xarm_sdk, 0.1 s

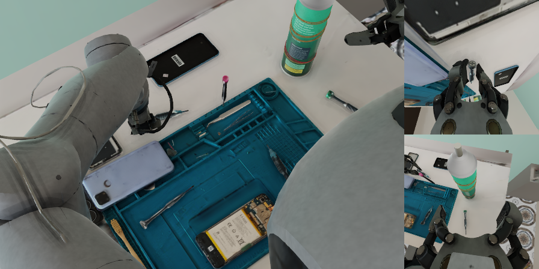R 352 -352 198, 78 20 -59, 24 -97 0, 121. L 505 43 14, 14 -19 -97, 94 -29 19, 16. Camera 29 236 858, 39 -28 -88, -58 -82 0
right.set_servo_cartesian([352.3, -352.2, 198.0, -179.7, -54.0, 13.9])
right.set_gripper_position(850)
left.set_servo_cartesian([505.3, 42.5, 14.4, 168.8, 8.1, 71.3])
left.set_gripper_position(111)

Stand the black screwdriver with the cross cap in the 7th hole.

left.set_servo_cartesian([503.3, 42.0, 22.9, 167.8, 7.2, 69.1])
left.set_gripper_position(0)
